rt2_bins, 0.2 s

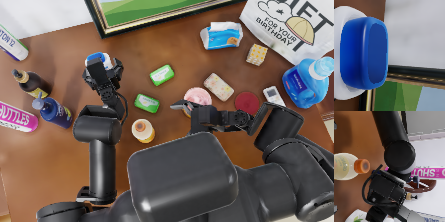R 210 -29 232, 25 87 -42, 96 -28 0, 95. L 495 140 114, 86 8 -50, 11 -99 1, 94. Camera 85 14 1060, 20 -5 -98, -26 -97 0

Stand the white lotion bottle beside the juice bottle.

0 128 128 128 128 128 128 26 128 128 129 129 128 128 131
